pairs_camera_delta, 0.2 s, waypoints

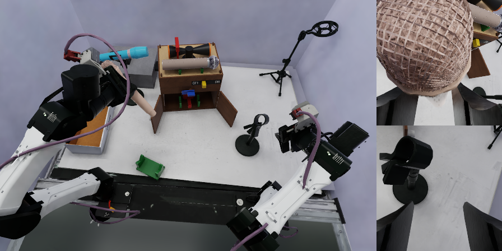R 330 18 694, -23 -52 82, 91 -42 -1, 60. L -192 -120 654, 22 -60 77, 86 -26 -44, 34. Camera 849, 2 -53 -85

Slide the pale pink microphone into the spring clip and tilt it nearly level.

R: position x=+8 y=+36 z=+34 rotation rx=-5.4 ry=-3.6 rz=+3.0 grip=+1 | L: position x=-15 y=+11 z=+2 rotation rx=-0.6 ry=-0.7 rz=-7.2 grip=-34
